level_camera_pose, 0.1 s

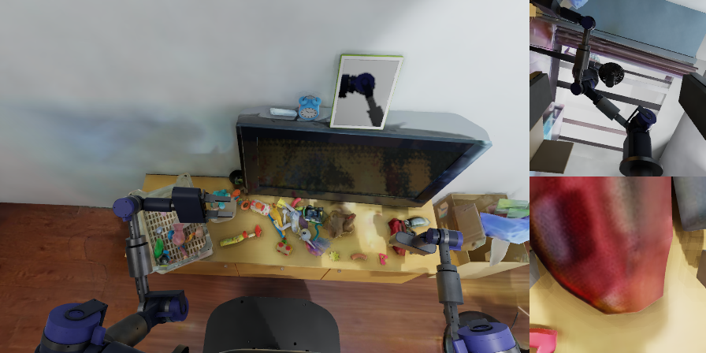R 618 1415 382, 4 99 12, 94 1 -35, 90. L -119 972 398, 100 -1 -4, 0 -97 26, 74. Camera 1436, 0 88 47, 100 0 0
R655854345504599512594501465090 L470743350600499496500403526074

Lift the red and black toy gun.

R655855345504599513594501465089 L470743350600499496500403526072
